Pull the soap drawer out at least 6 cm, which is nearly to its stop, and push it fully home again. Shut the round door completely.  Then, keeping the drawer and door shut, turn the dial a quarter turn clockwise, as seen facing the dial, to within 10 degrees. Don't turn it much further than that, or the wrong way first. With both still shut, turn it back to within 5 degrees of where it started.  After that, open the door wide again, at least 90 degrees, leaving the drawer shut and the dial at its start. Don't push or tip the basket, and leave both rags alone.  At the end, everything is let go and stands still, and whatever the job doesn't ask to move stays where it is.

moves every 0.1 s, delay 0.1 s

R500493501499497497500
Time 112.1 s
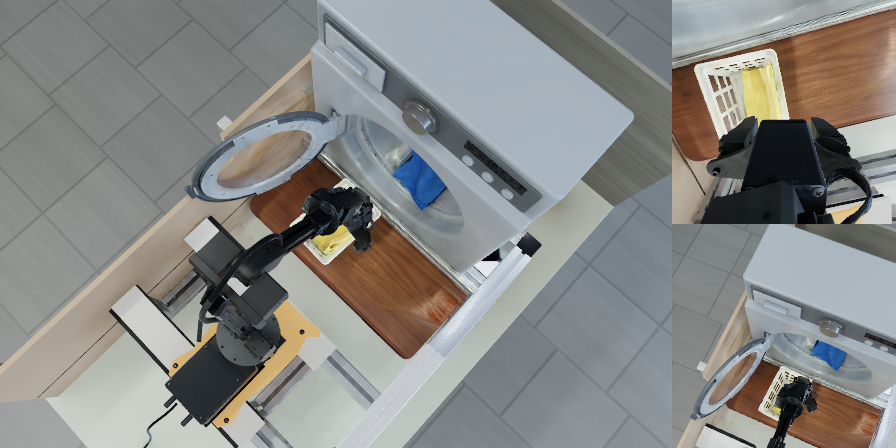C575 R513735307507600501449503586052

R502484503501497493500
R500475504500493488500
R499466505500490485500
R497463506501489484500
R497463506501489484500
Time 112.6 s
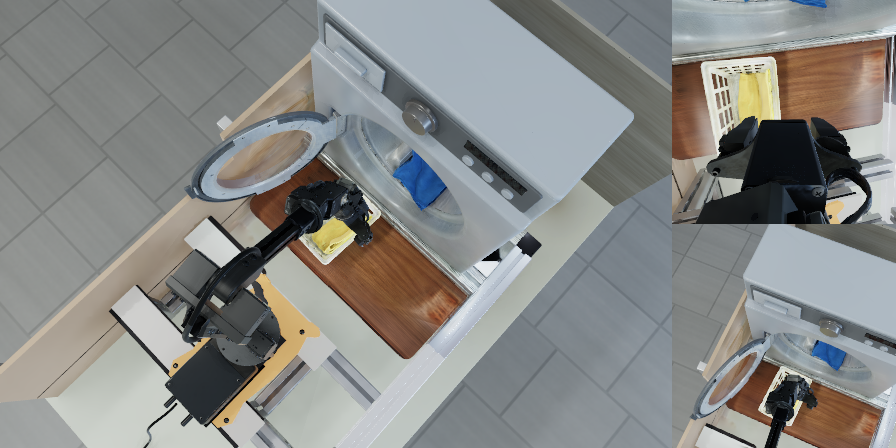C575 R514726307524597499439516578052

R496463507501489484500
R496463506501489484500
R496462507501488484500
R496462507501489484500
R496461508502489484495
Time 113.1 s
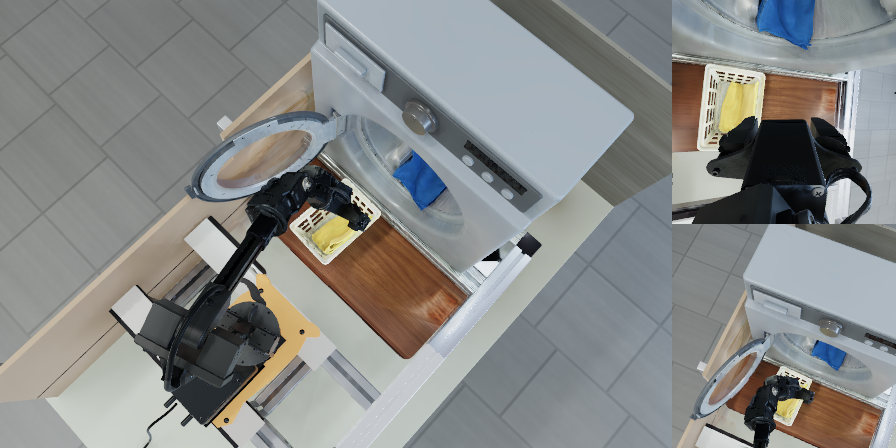C575 R512711308550587502430539560052

R496461507502488485495
R496461506502488485500
R496461506502488485500
R495463508502488485500
R495464509502488485500
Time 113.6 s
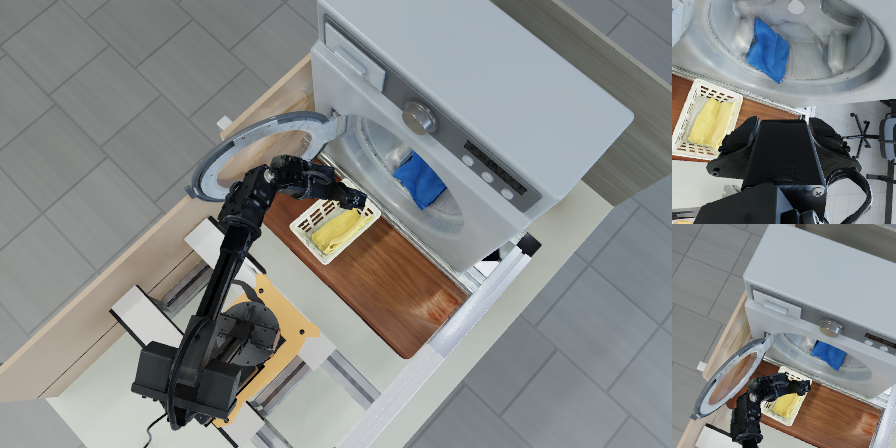C575 R511694311570570512432560542047

R494467512501487485500
R493469514501488485500
R492471516501488486494
R492472516501488486494
R492472516501488486495
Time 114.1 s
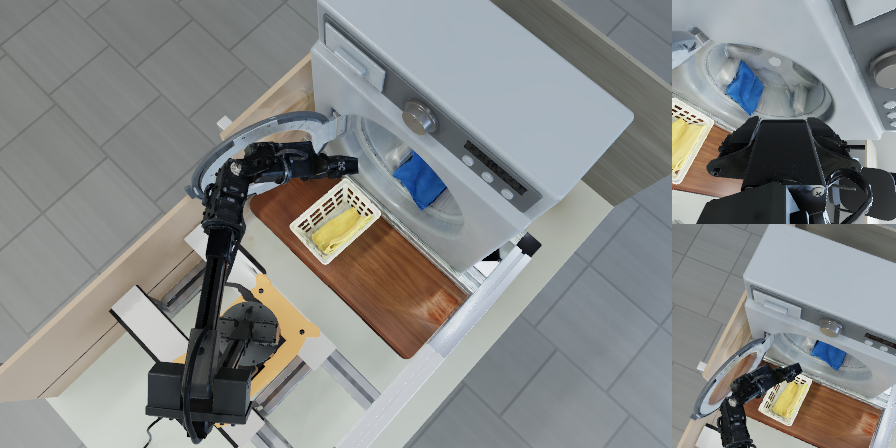C575 R508680318582549528444579524043

R492473515500488486500
R493472515500488486500
R493472516500487486500
R493473517501487486495
R494474516501487487495
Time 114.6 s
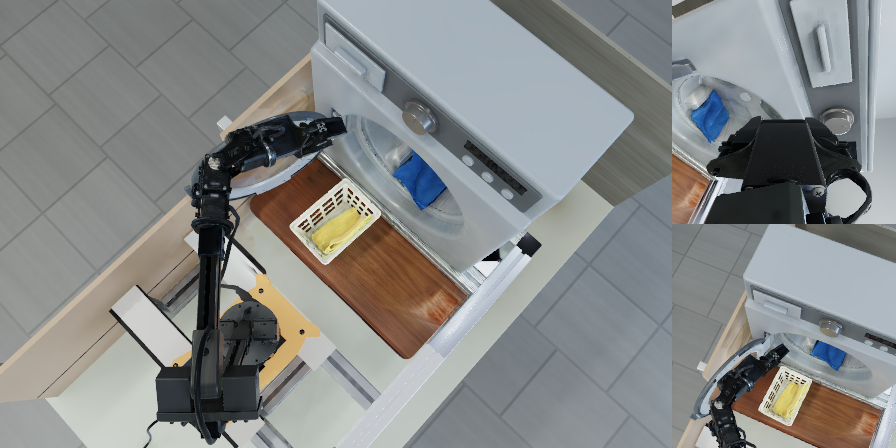C575 R505668326585527545465593509039

R498479517500488487500
R503483519501488486500
R508488519500489486500
R512492516499491488500
R511495508500496494500
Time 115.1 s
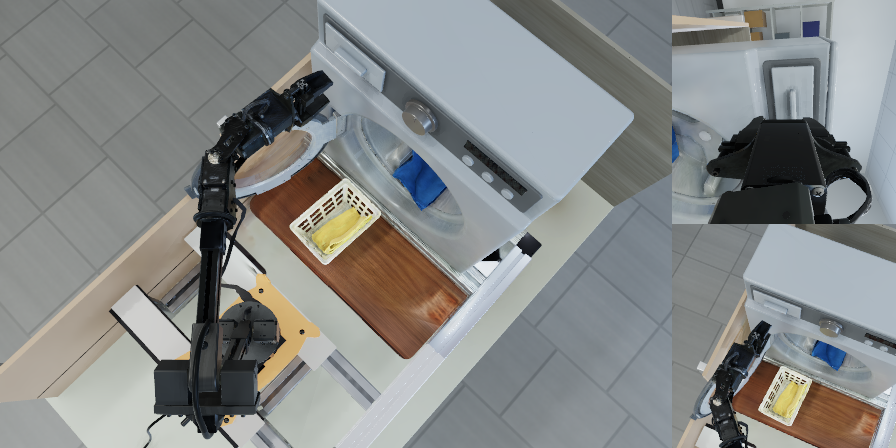C575 R502659337574507567492600499035

R512496505502500497500
R511495507502499498500
R512497507501499499500
R511494505502500498500
R509494503
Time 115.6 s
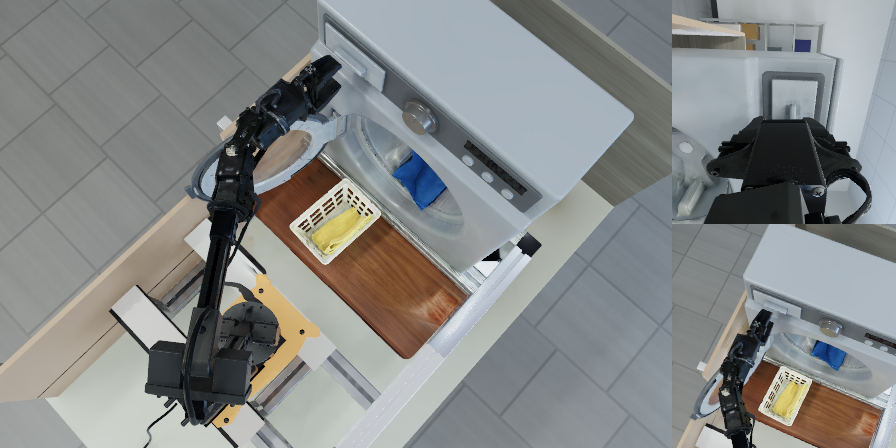C575 R505660342570503572500600496035

R509495503
R510495503503500501500
R510495503503501501500
R510494501503502501500
R507494500503502502500
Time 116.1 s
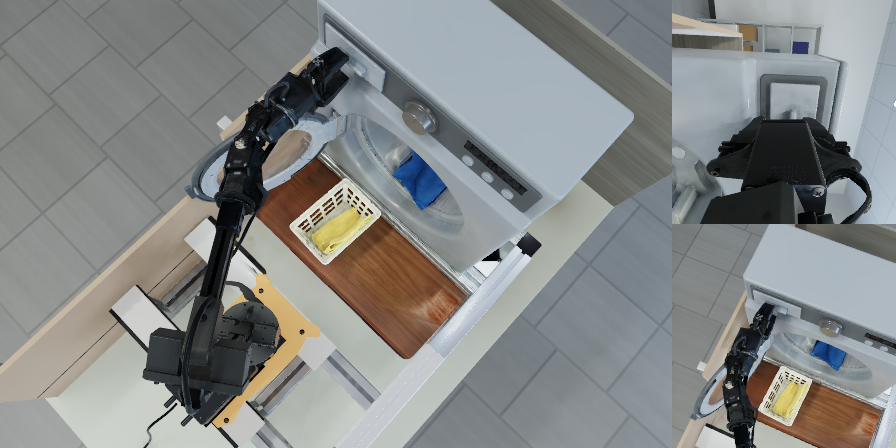C575 R508660345569502572502600496035

R506494498503502502500
R505494498503501501500
R505495498
R505495498502501502500
R504496498502501502500
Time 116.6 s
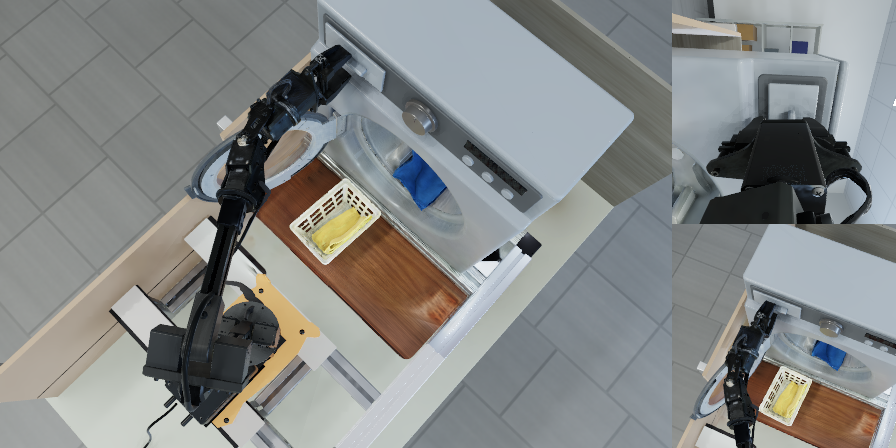C575 R508660345569502572502600496035

R503496498
R502498498
R501498499
hold
hold
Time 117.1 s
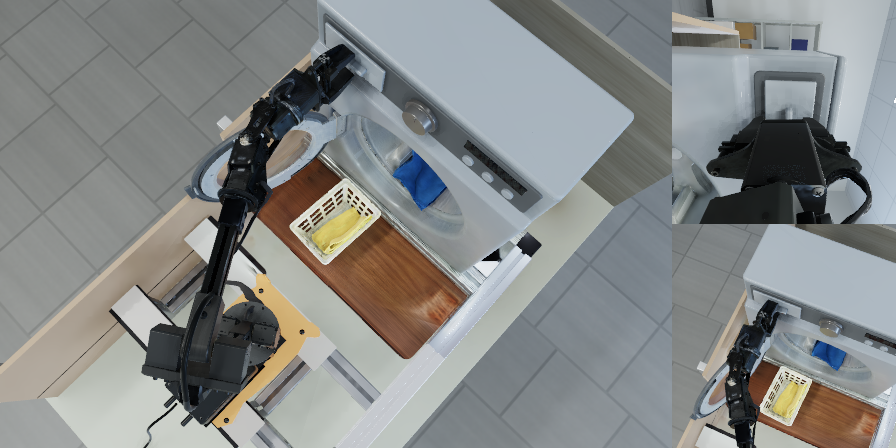C575 R509659345570501572501600497035

hold
hold
R500500500500500500464
R500500500500500500464
R500500500500500500479
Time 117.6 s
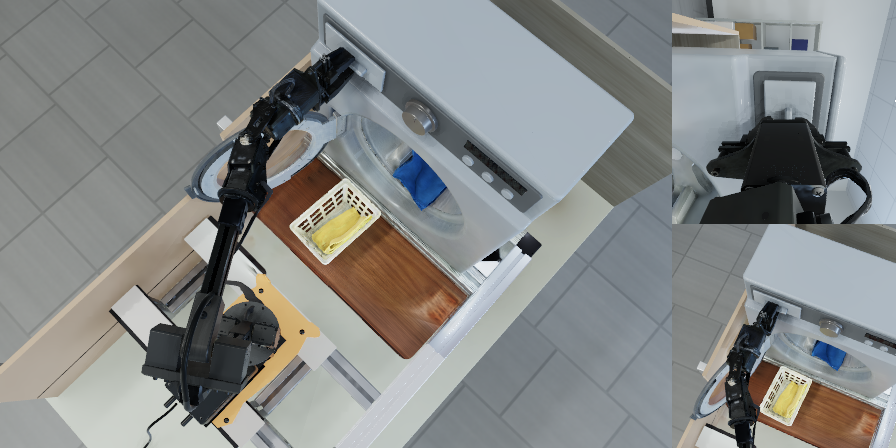C575 R509658345570501572500600499013

R500501500499500498493
R500502500499500499493
R500501500499500499493
R492500492
R485501485
R481503481
R482502483
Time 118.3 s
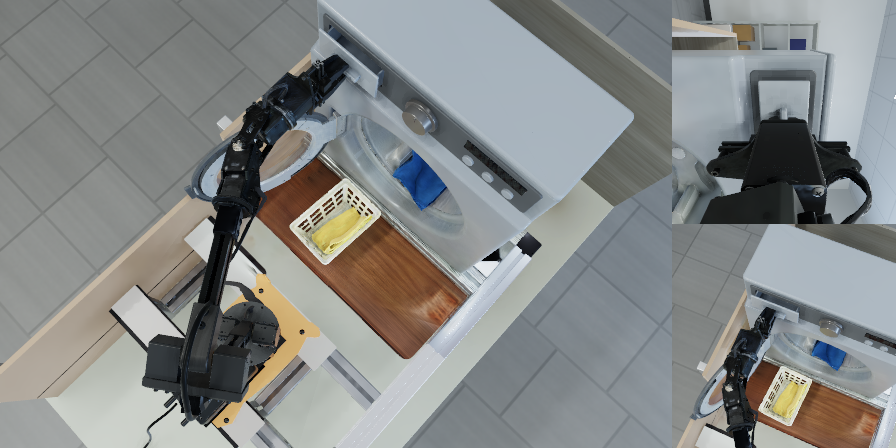C575 R506658342569501572499600500007

R484502486
R487502489
R489502490
R491502491
R493501492
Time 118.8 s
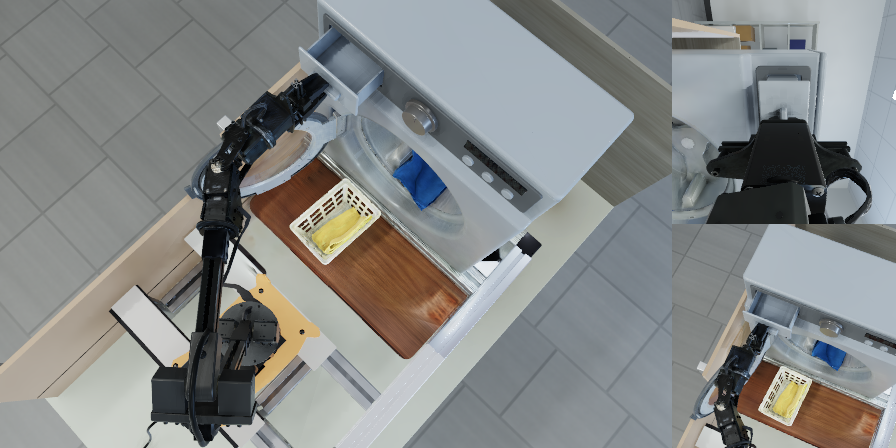C575 R501658336569501572499600500007

R494502493
R494502493
R493502493
R495501493
R497501496
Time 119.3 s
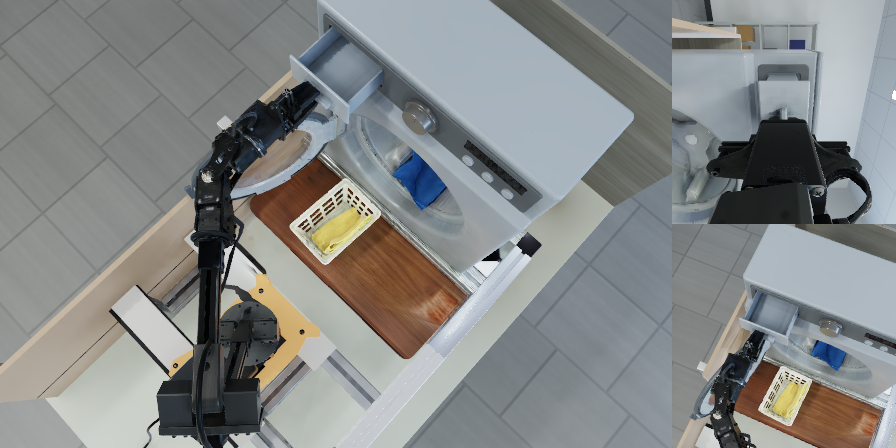C575 R498658334569500572500600500007

R499502497
R500502497
R500502496
R500501496
R500501496
R500502496
R500502497
R509501505
R517500514
R520499519
R520500518
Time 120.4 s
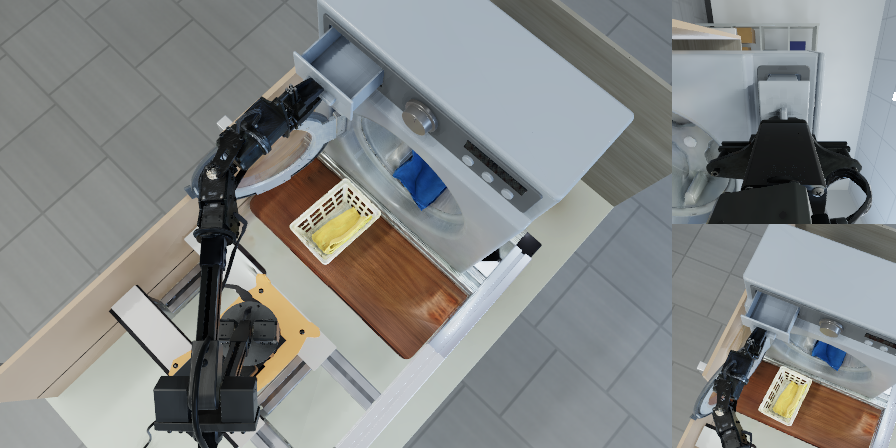C575 R500658336569501573499600500007

R517500514
R510500509
R509500507
R509499508
R509499508
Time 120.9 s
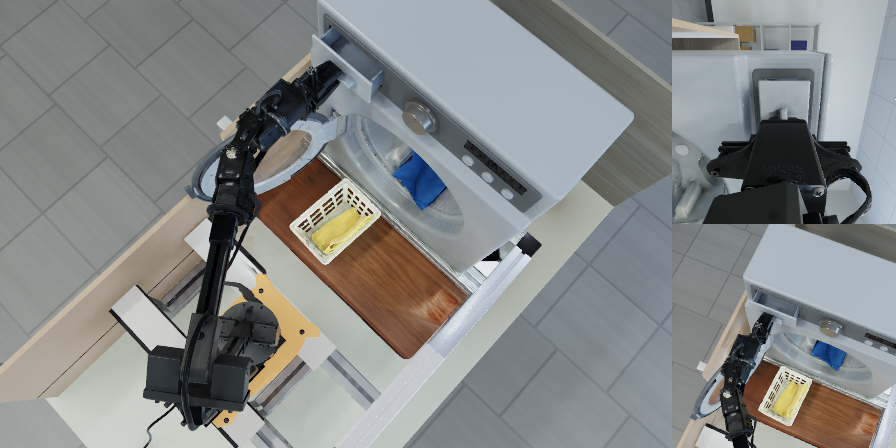C575 R506658341569501572499600499007

R508499507
R508499507
R508499506
R508499506
R506499505
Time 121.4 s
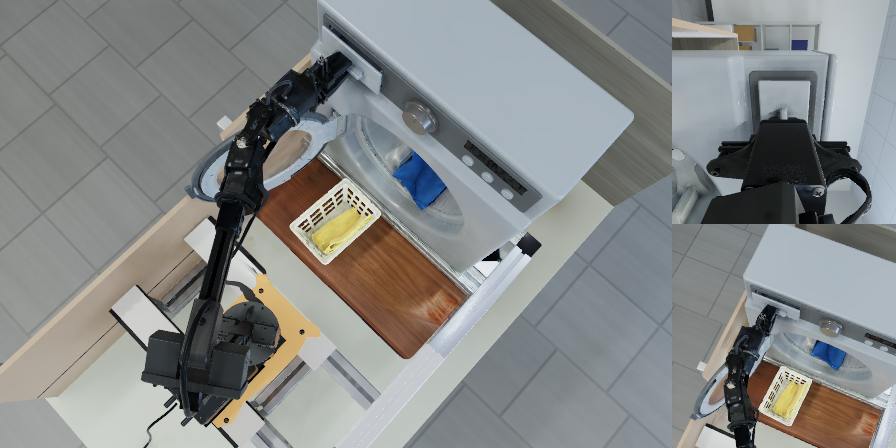C575 R509658344569502572499600499007

R503500503
R502499501
R502499501
R502499501
R502499501
R501499501
hold
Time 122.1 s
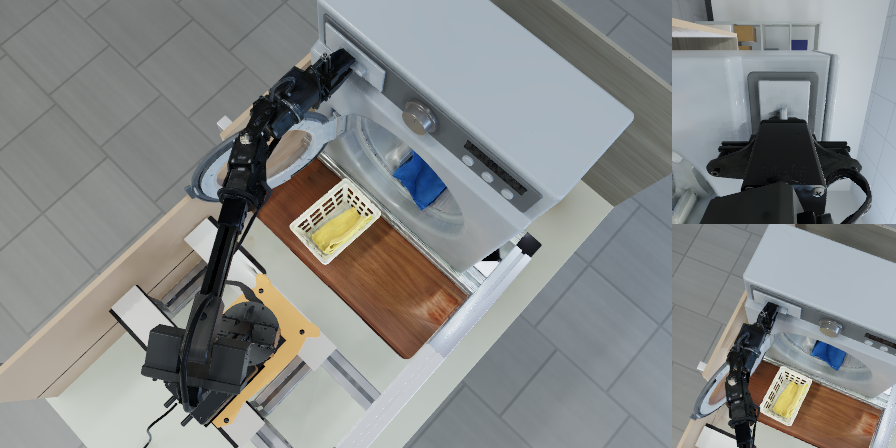C575 R509658345569502572499600499007

hold
R501499501500501500529
R501500501500501500529
R499500500501500501521
R500499500
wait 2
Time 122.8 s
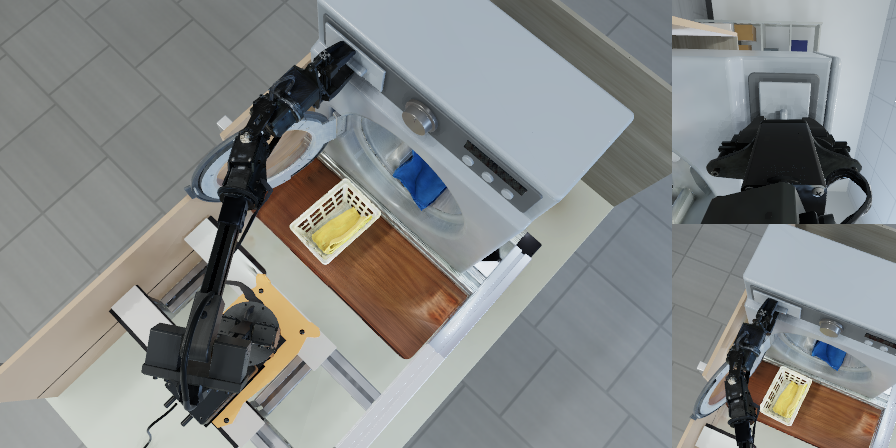C575 R509658345569501572500600498034

hold
R495499494
R489500488
R479501483496497504500
R470502480492494508500
R466502486491491511500
R468504491490490513500
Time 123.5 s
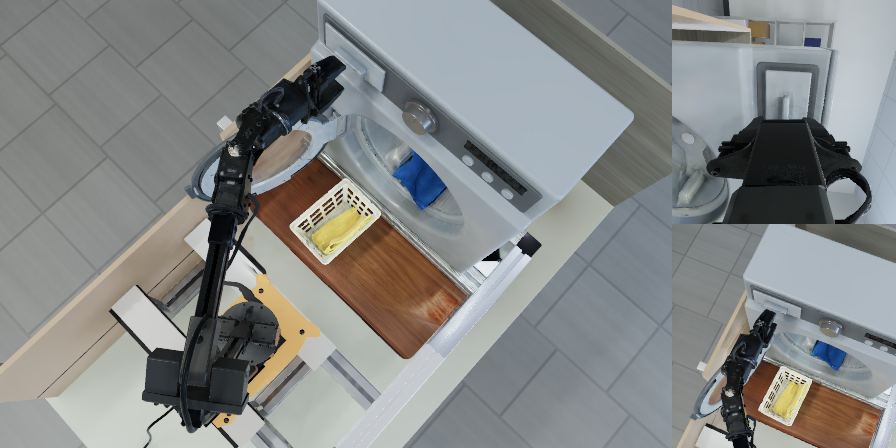C575 R505658339569513572494599488035

R473505496490490513500
R475504499490490513500
R477507501489491513491
R477508502489491513491
R477509502488490513490
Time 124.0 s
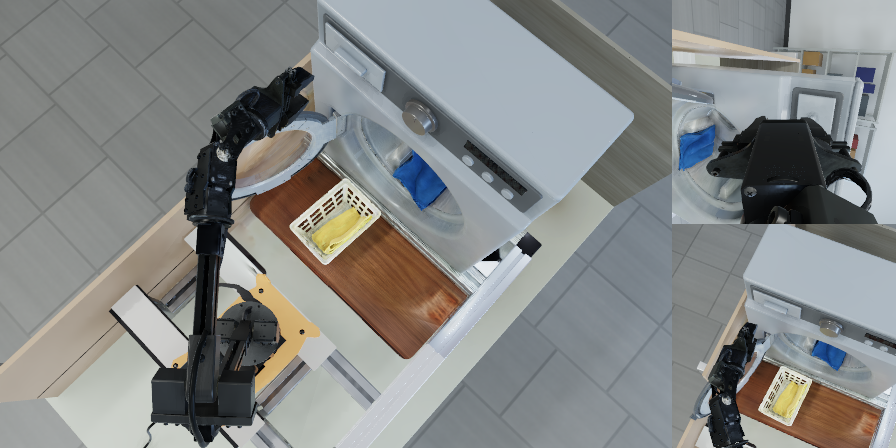C575 R494662338552542574475591466029

R477510503488490513494
R477511503488491513492
R477512503487491513494
R477511502487491512492
R478511502487491512494
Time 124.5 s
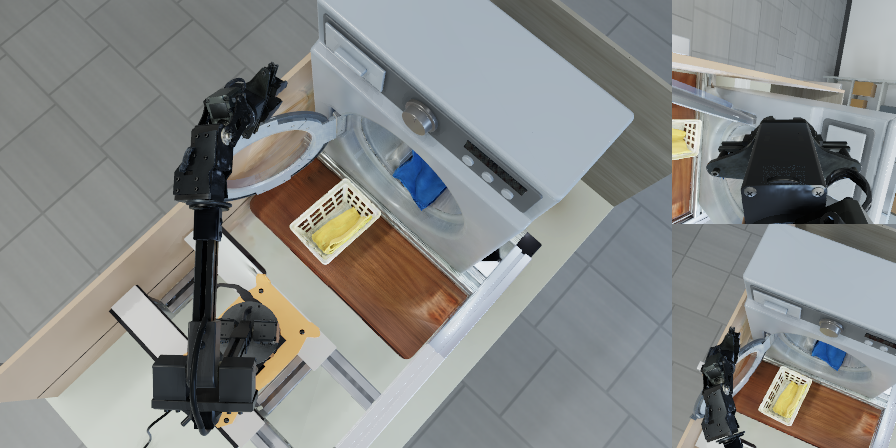C575 R485667339530567568463574443015

R478511502487491513494
R479511502486492513500
R481517503486494511500
R484523504486497510500
R488531503486500508493
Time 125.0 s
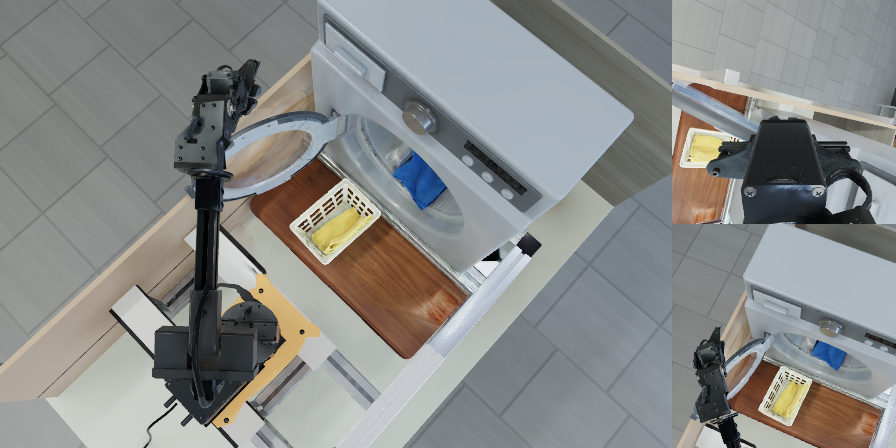C575 R475673340507585552457550424007

R492535502487503506493
R496528492491504504500
R499522484494503503500
R503511477500502501500
R508507472504501500500
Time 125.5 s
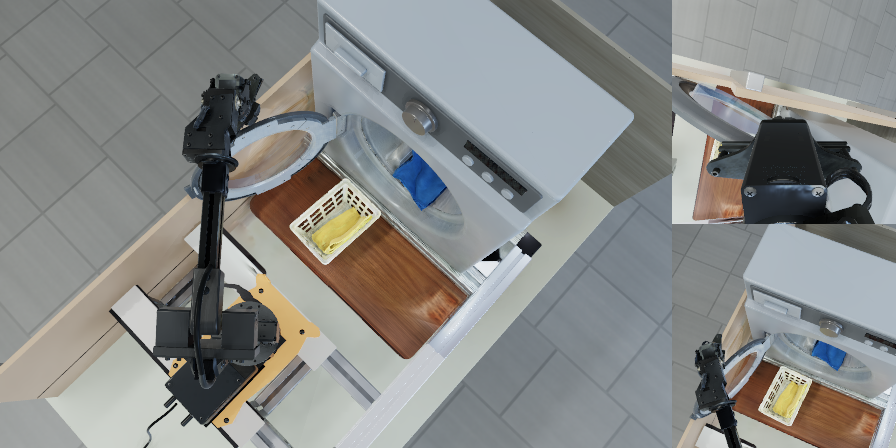C575 R474684339504592539453536420000

R514506467505502498500
R519505466507505497500
R513507475503504498500
R517507477504506498500
R522503476508507496500
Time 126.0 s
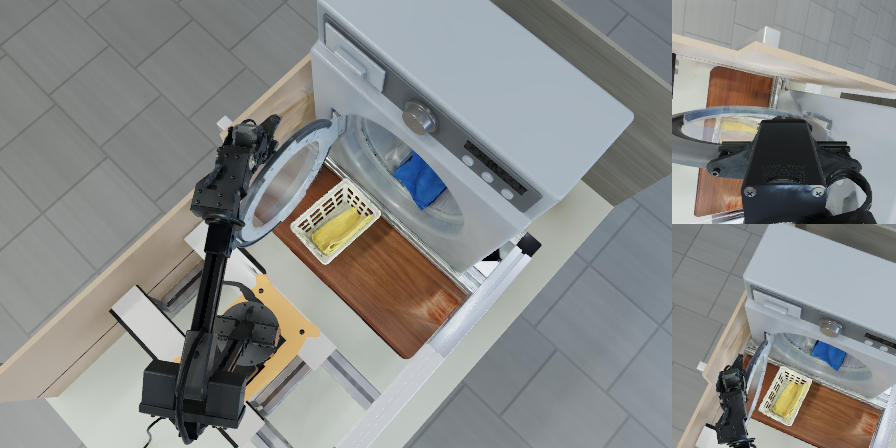C575 R482686326510587548451546426000

R519500479507507496500
R521499482509509495500
R527500483512510493500
R532500483513512491500
R533501485512513490500
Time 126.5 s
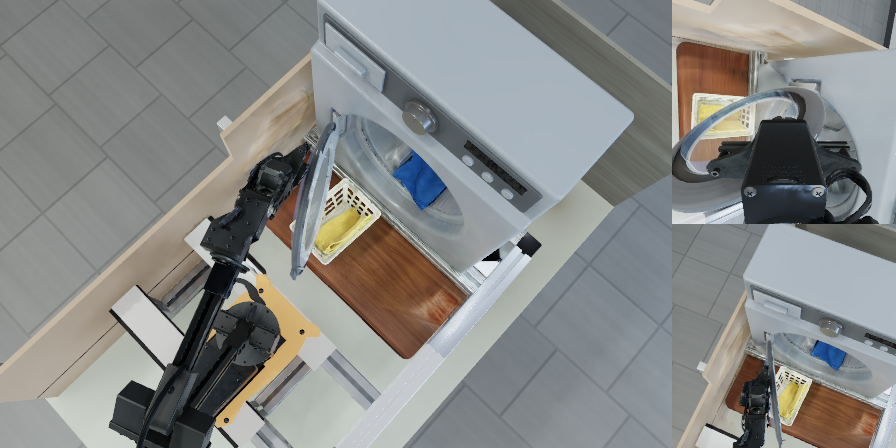C575 R494685318527576559449563441000

R532500489511512489500
R532500492511511488500
R532501497510510487500
R531502499509510487500
R528502503507507487500
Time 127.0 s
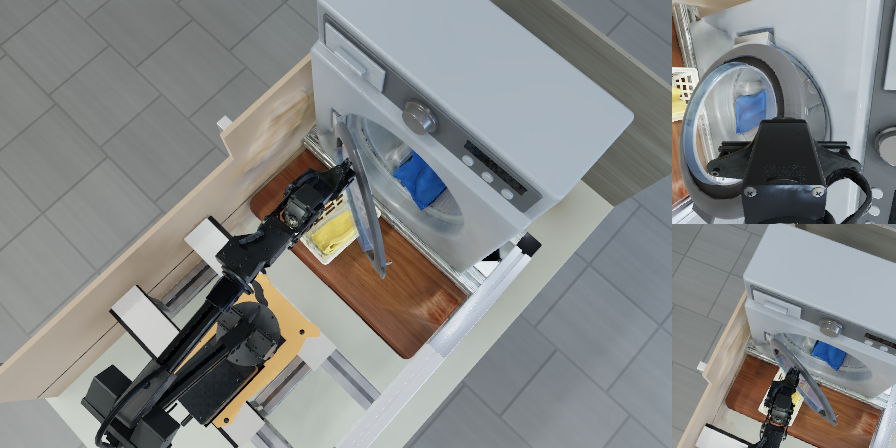C575 R511683316554553566459585466000

R525505505505505490500
R518507504504503493500
R513506504503502494500
R511506505502501495500
R509506505502501496500
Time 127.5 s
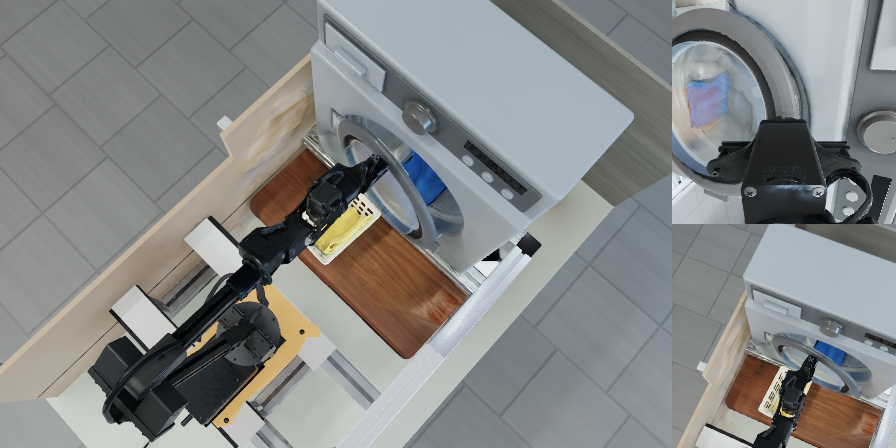C575 R522682319566534567475594476000

R507506503502502498500
R505505502501502498500
R503505502501501498500
R503504503502501498500
R503504503502501498500
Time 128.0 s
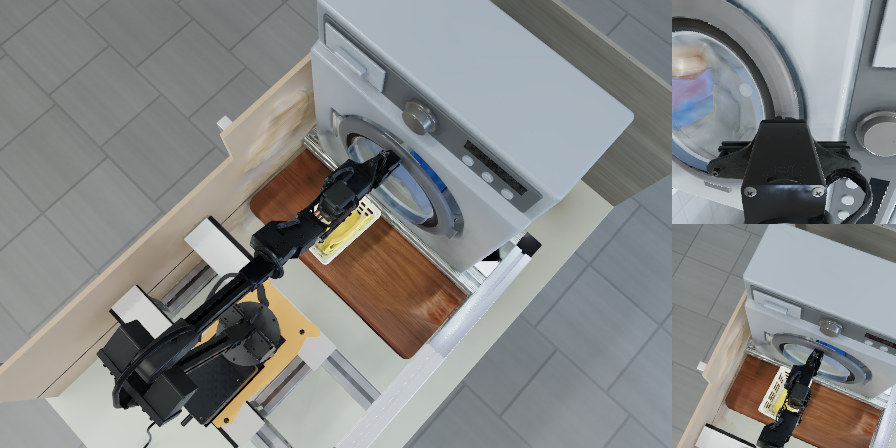C575 R526682321569527567482596480000

R503505504
R501505502
R500506502
R500506502
R499507502
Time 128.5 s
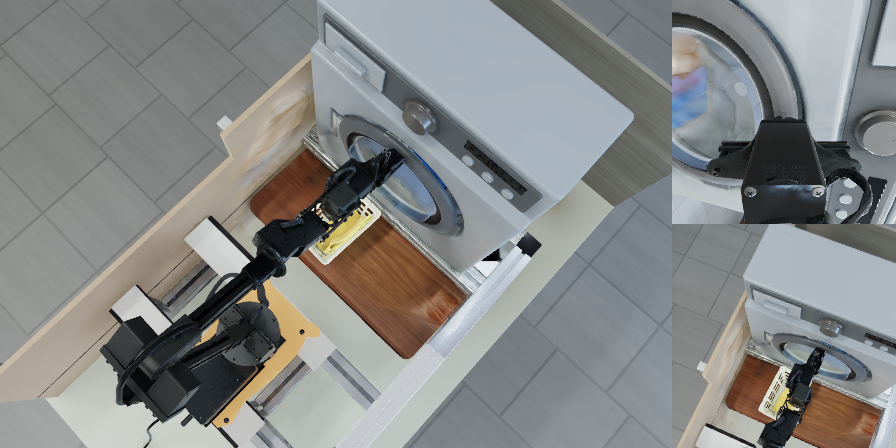C575 R527682321570525567484597481000

R500506502
R500507502
R499506502
R499506502
R495503497500500501540
R491499492500501501540
R489485490503500498540
R489472489507499494520
R492461490512499490507
R497455492514498488500
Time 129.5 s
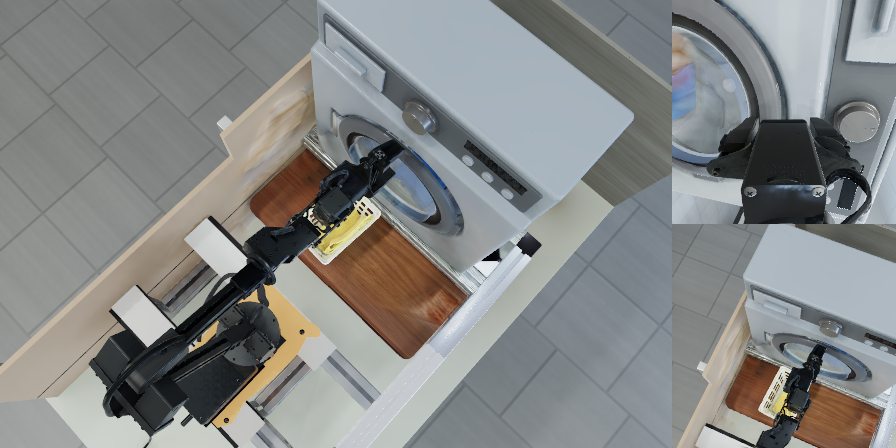C575 R524676318571518568489598486050

R500458496511498491500
R501464498506500495500
R502477502503500497500
R504487505
R506496507
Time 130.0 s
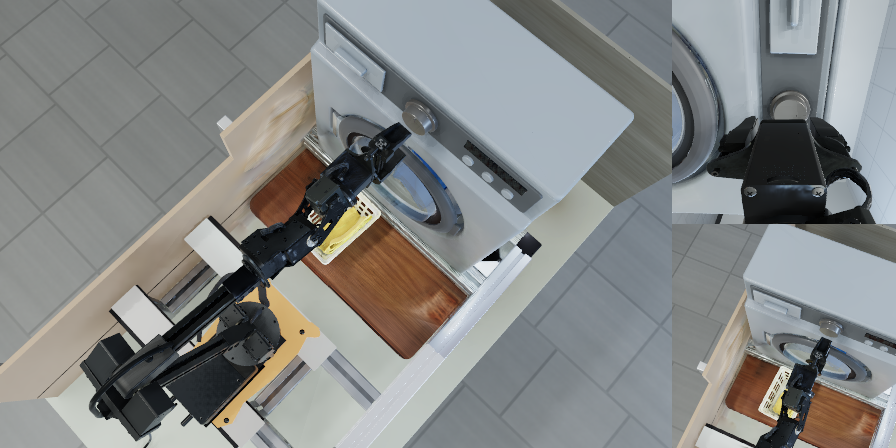C575 R525659318571500570501600498051

R506500508
R504502506
R502501505500499502500
R503500506
R503500507
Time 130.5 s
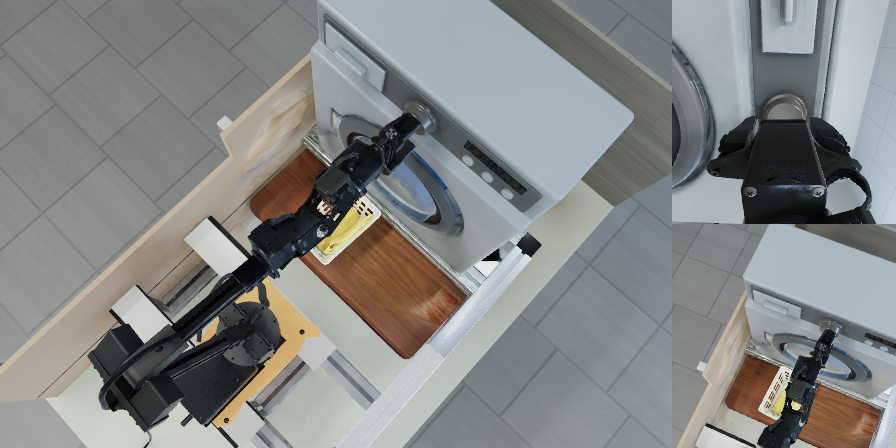C575 R528658320571501570501600498051

R501501506
R501501505501498501500
R502500506
R501501505
R499500502
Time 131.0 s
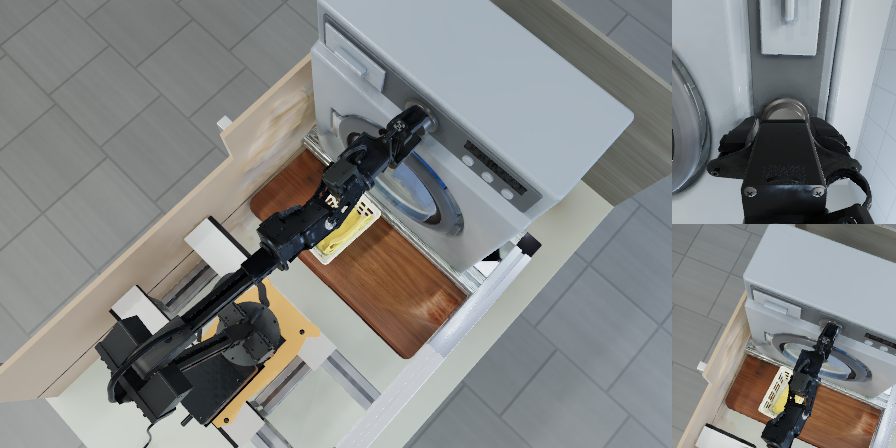C575 R531658322570502571500600497051

R498500501
R498500501
R498500501
R498500501
R498500501
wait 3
R499500501500499500483
R499501500500500501483
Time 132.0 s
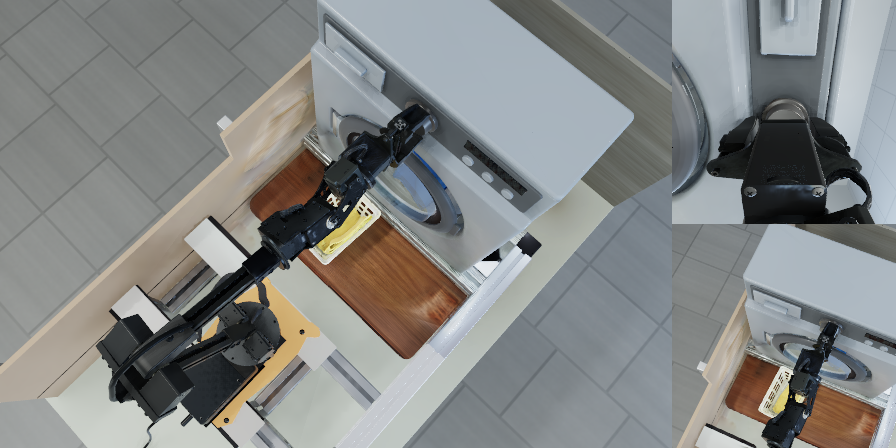C575 R531658323570501571500600498048

R500501499499500500489
R500501500500500500489
R501500500500500500489
R500500500515500516490
R500501500529500530490
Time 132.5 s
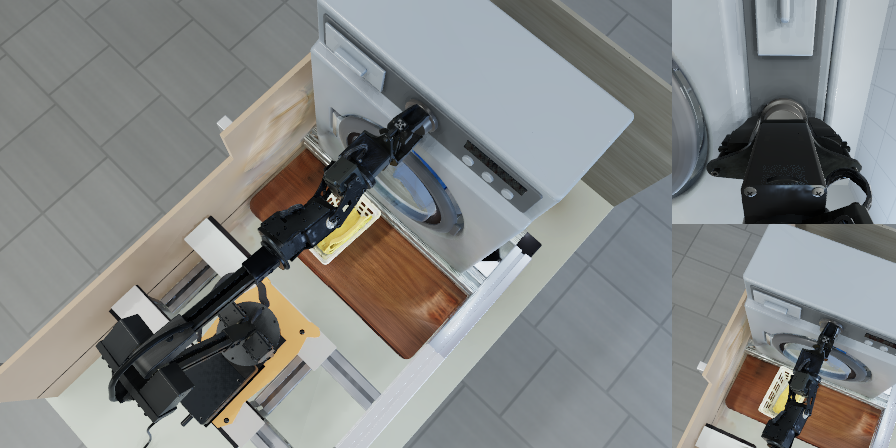C575 R531658323570501571495600503046

R499500500535500535490
R500500500537500539490
R500499500538500539490
R500500500536500538490
R500500499535500537490
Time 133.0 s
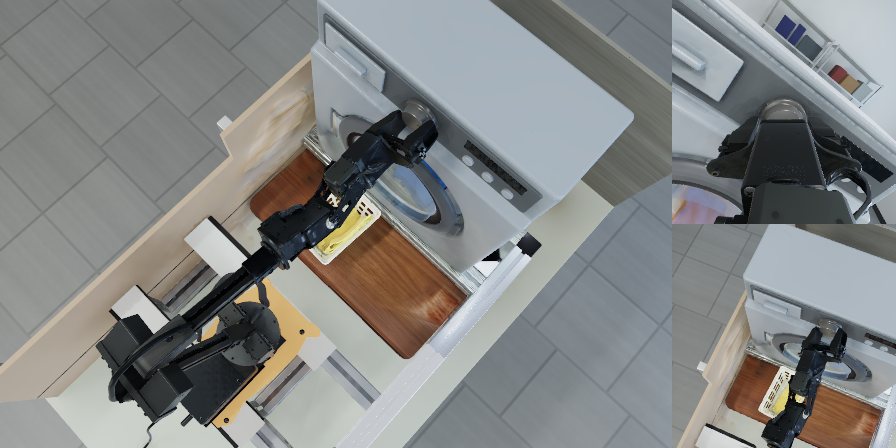C575 R531657322570500572438551560046

R501500499532500534490
R501500499517500518490
R501500500503500503490
hold
hold
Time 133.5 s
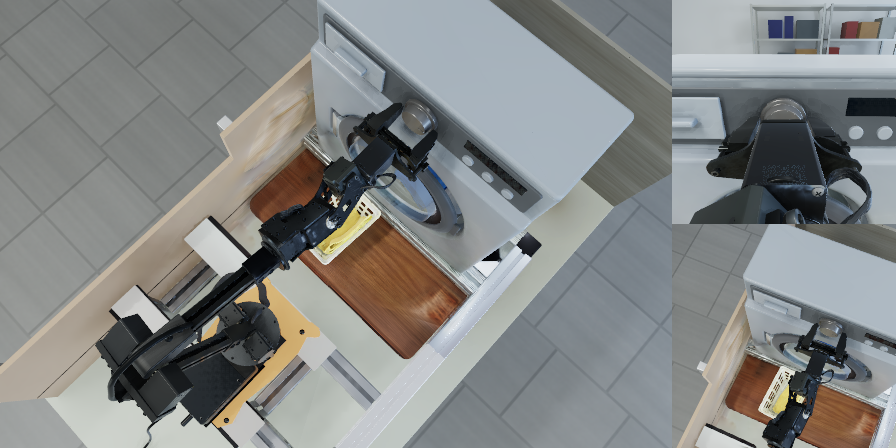C575 R531657322569501572428500569045

R500500500484500484490
R500501500468500468490
R500500500465500463490
R500500500465500464490
R500501500466500465490
R500500500466500464490
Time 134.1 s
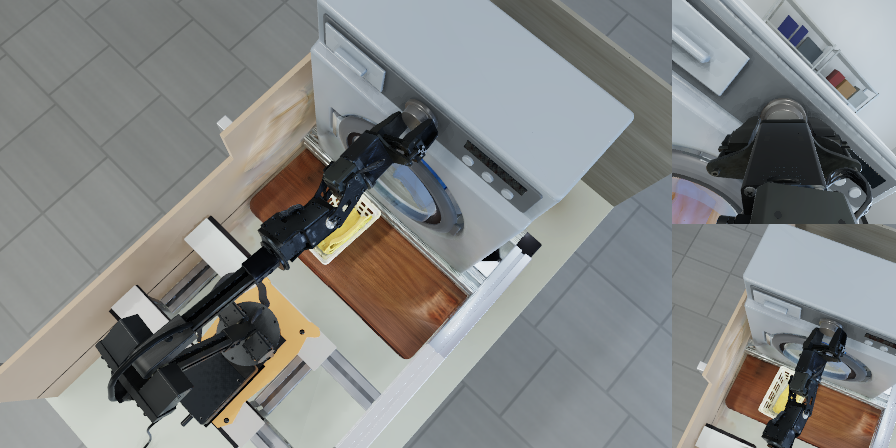C575 R531657323570501572452575546045

R500500500466500465490
R500500501466500465490
R500500500481500480490
R500500500497500497490
hold
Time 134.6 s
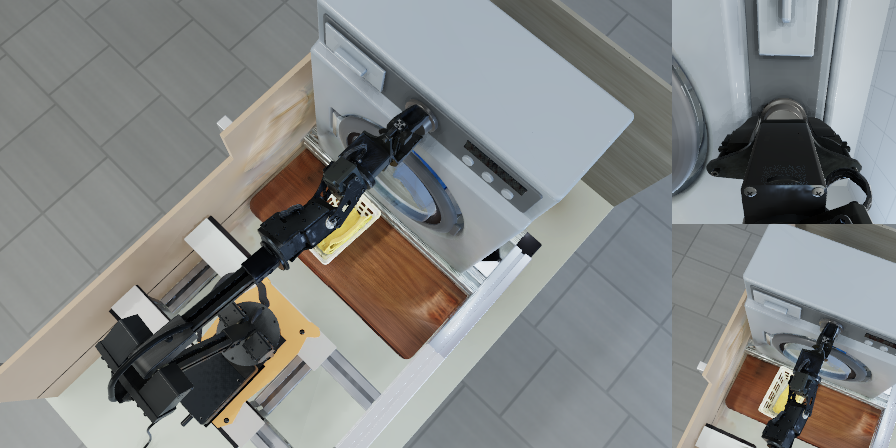C575 R530658323570501572500600498045

hold
R500500500501500501514
R500500500501500501507
R500500500501500500505
hold
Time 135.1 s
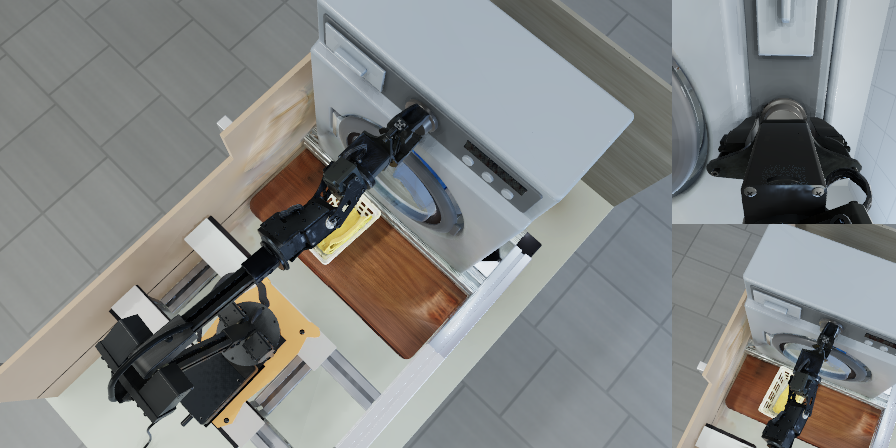C575 R530658323570501571500600499050

hold
hold
R497500497
R494500493
R491504488500501500500
R489507484500502499500
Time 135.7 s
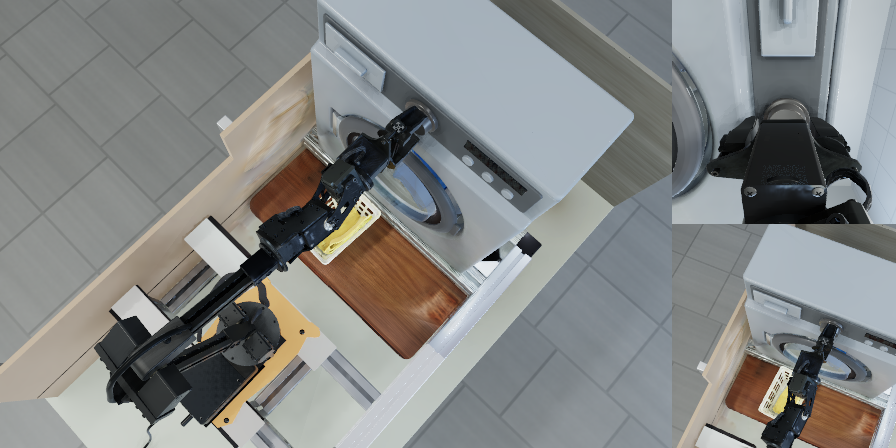C575 R529659322570502572498600499051

R497519482499503500500
R505528480498504501500
R508526483498504501500
R512524484498504502500
R516528484498505502500
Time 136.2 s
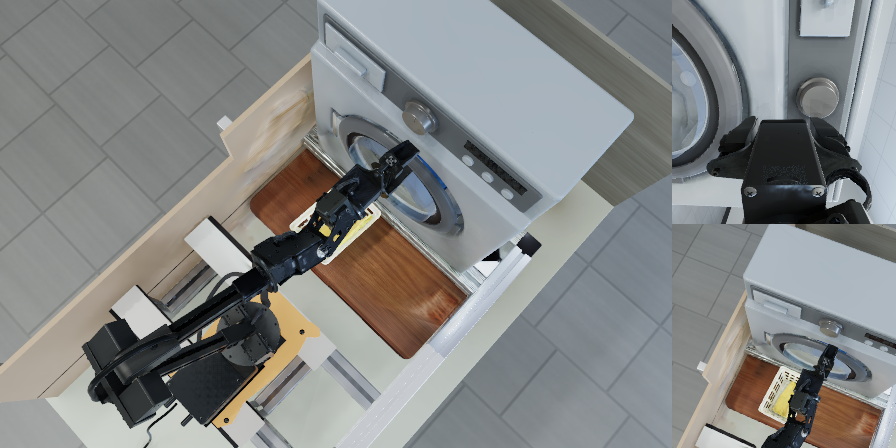C575 R529668314572503569498600498051

R517529483497506503500
R518533483496505505500
R518532482497505503500
R518532483497505504500
R518533483497505505500
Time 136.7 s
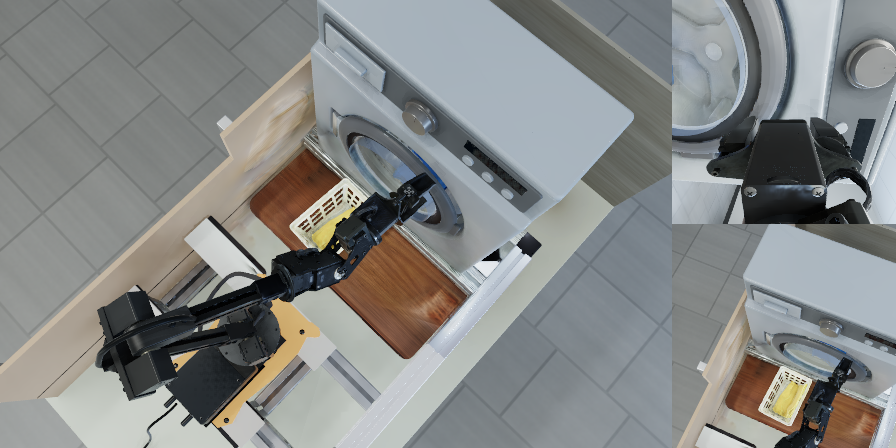C575 R536681308576507565495600494051

R518533482497505505500
R517533483496504505500
R517532483496504504500
R517533482496504504500
R515532483496503505500
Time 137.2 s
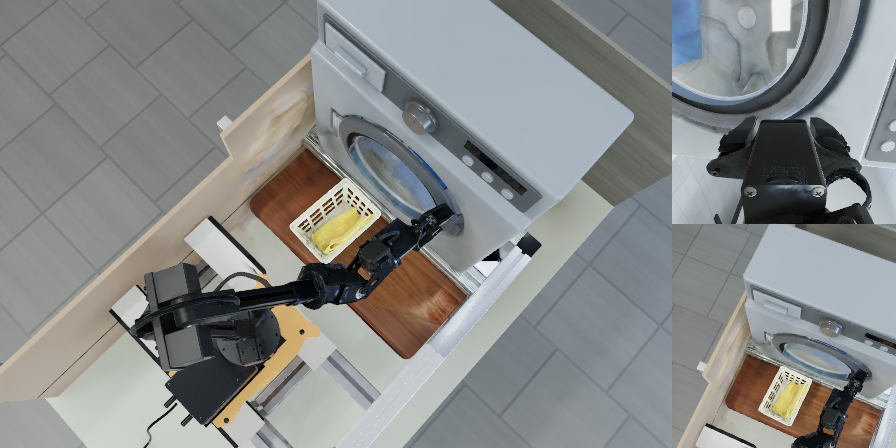C575 R544694301578514560489599491051

R514528489497503504500
R513524494498502503500
R509515497
R508508499
R507504502
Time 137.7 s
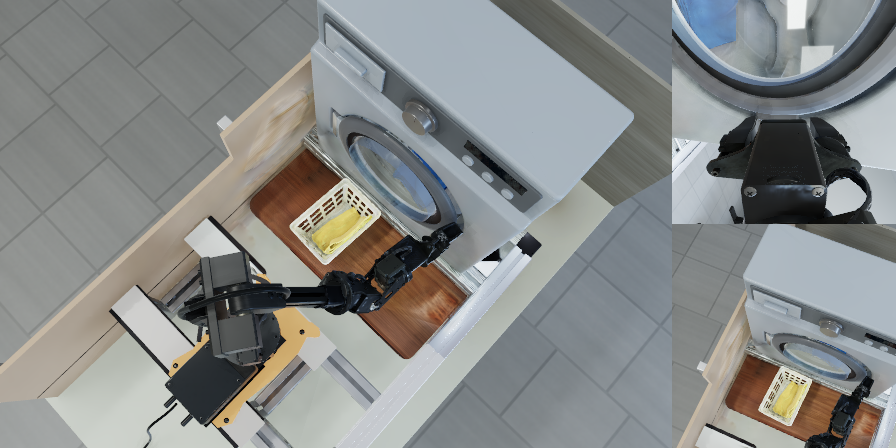C575 R549706298578522558483598487051

R506504503
R505502504
R504505503
R502507501
R500507502
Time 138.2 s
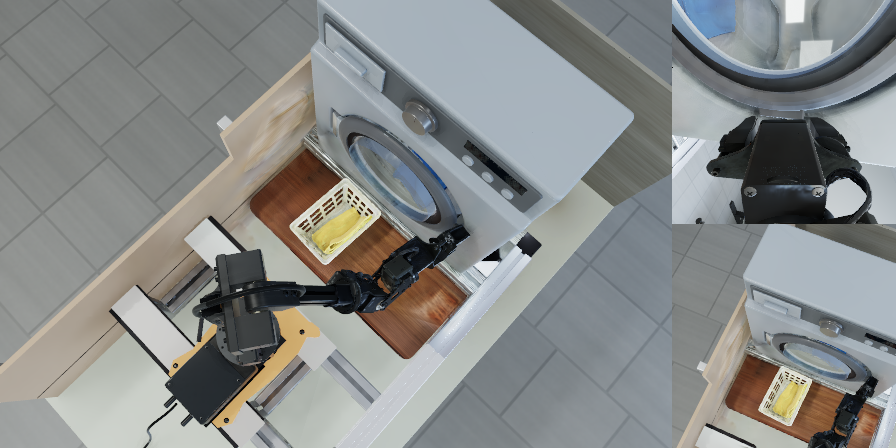C575 R552708297580521556483598488051

R501505502502500497500
R502506503504500494500
R503507505507500491500
R504507506509500489500
R502507505505499495500
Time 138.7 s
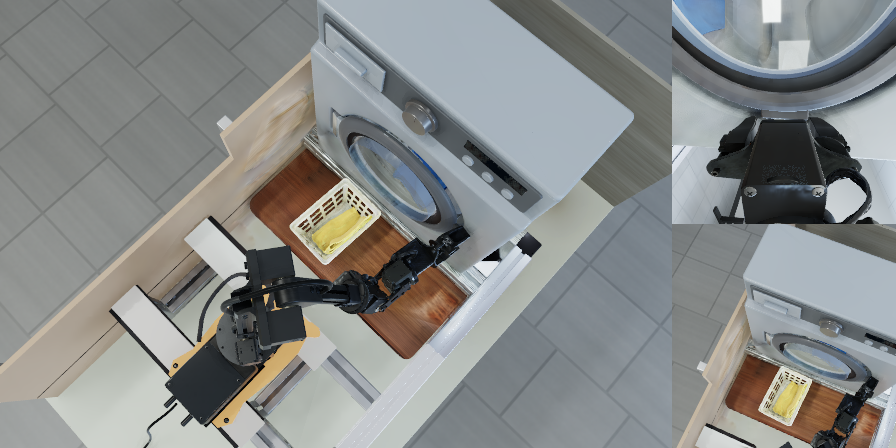C575 R553709298582505557496600496051

R501506504
R500503503499499501478
R500504503499500501478
R501505503499500501483
R501505503499499501483
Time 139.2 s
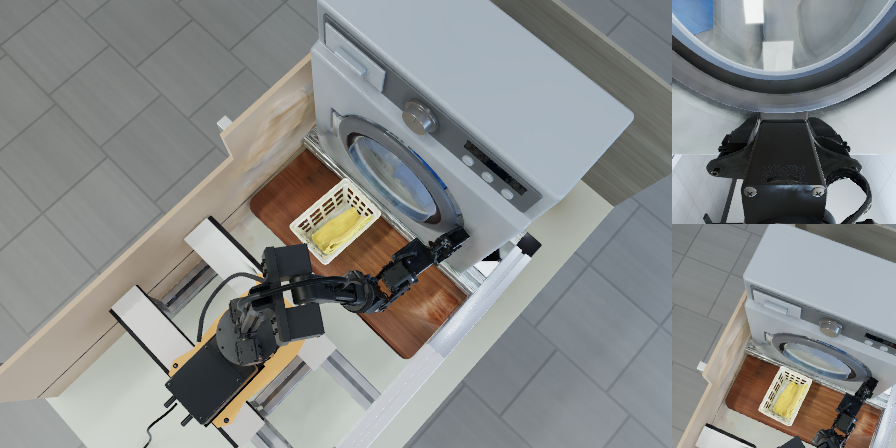C575 R553709298582499557501600501047

R500504502499500501483
R500505502
R500504503
R500504503
R500504503
R500505503
R500504503
R500504503
R500504503
R499504501
R497502499
R493501495
R489499491
R481499484499502501490
R473501480
R469500480500502501490
R467501479499503500490
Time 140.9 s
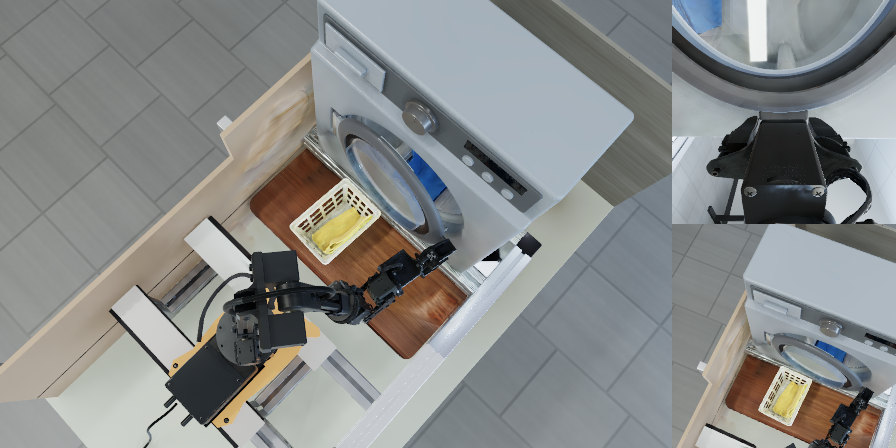C575 R546709292584501555499600500047

R476501485
R475500487500502500490
R469499486500503500490
R475500490
R481501493
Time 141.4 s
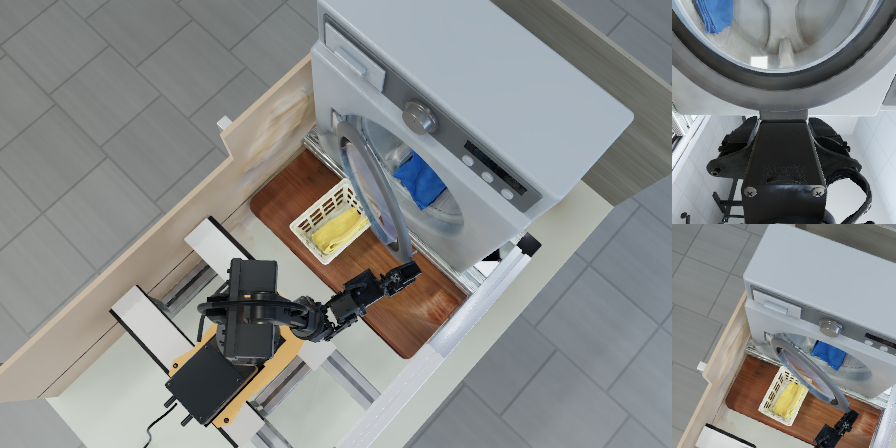C575 R534709285586501551499600500047

R481500493500501500490
R486501496500501500514
R493501499499500500505
R496500500
R497499500
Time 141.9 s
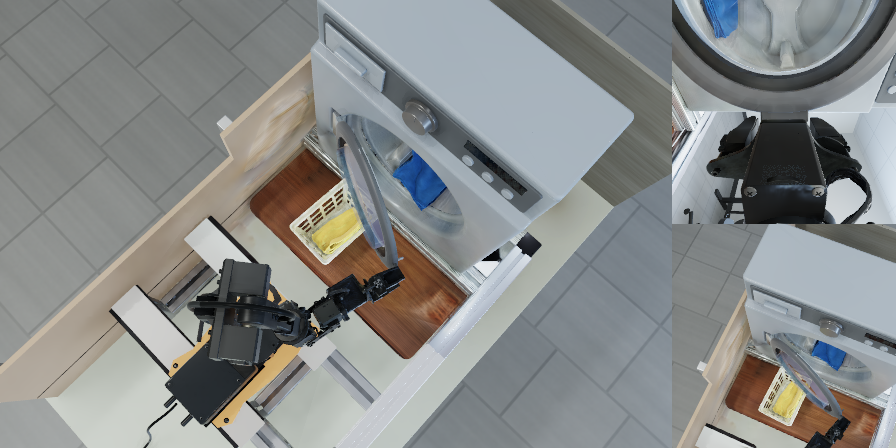C575 R528709283586502551498600500050

R498500500
R498500501
R498499497500503501500
R498499493499506502500
R500493489497512505500
R500488487496515509500
